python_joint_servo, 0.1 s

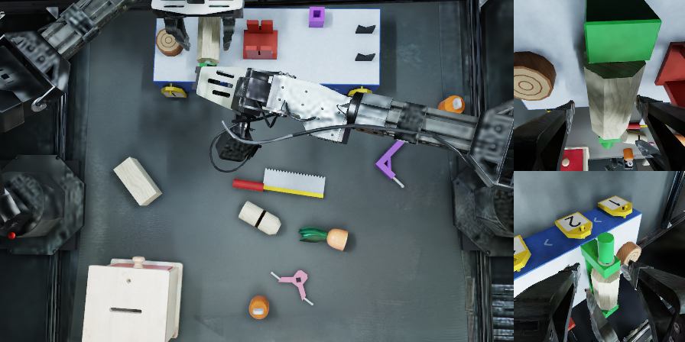R joints -19 22 -5 -11 37 -91, 211 76 141, 29 52 -80, 8 82 57, 47. L joints 45 37 -32 -13 96 -44, 295 101 111, -30 1 -95, -2 -100 0, 61. Camera -5 -37 868, 8 6 -99, 0 -100 -6
right.servo_j([-0.330, 0.383, -0.091, -0.189, 0.640, -1.594])
right.gripper.move(0.047)
left.servo_j([0.794, 0.643, -0.559, -0.227, 1.684, -0.777])
left.gripper.move(0.061)

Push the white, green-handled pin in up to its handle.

right.servo_j([-0.239, 0.371, -0.113, -0.302, 0.789, -1.260])
right.gripper.move(0.059)
left.servo_j([0.745, 0.544, -0.431, -0.170, 1.587, -0.807])
